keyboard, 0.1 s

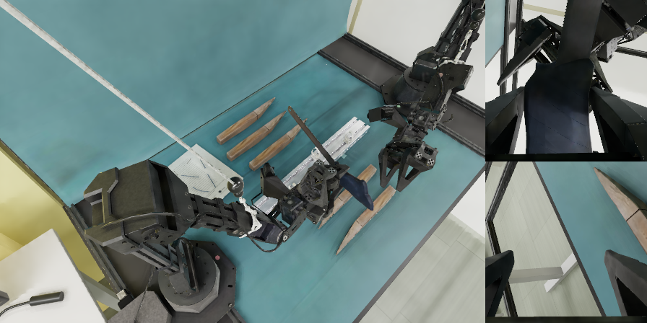R 348 636 368, -46 50 -74, -5 81 58, 65. L 220 597 366, 75 9 65, -6 -98 20, 45. Camera 792, 0 83 56, 100 0 0

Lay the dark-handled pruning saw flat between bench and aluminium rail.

R> a3 r6 k3 e3 L> x45
